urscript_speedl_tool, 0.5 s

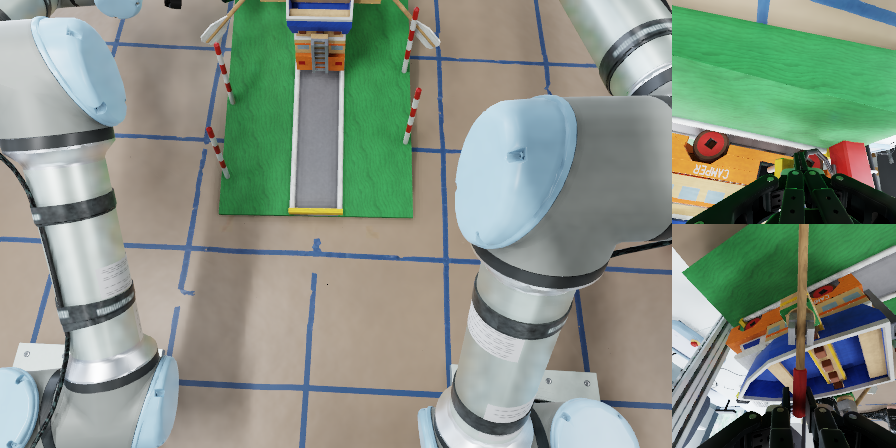R 34 609 771, -50 78 39, -49 13 -86, 17. L -156 775 855, 79 59 16, -20 0 98, 0. Camera 900, 1 92 39, 100 -1 0

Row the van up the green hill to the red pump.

speedl(in_tool([0.000, 0.000, 0.000, 0.00, 0.00, 0.00]), a=5) # right
rq_move(203) # right
speedl(in_tool([-0.015, -0.020, 0.020, 0.00, 0.00, 0.00]), a=5) # left
rq_move(254) # left
